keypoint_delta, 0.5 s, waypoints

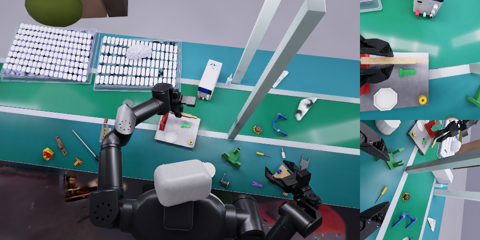R 458 1150 186, -26 60 76, 95 2 31, 92. L 3 1286 497, 25 97 -6, -24 0 -97, 16. Camera 1389, 0 94 34, 100 0 0

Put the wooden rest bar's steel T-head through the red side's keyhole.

L495500501505500516497500485
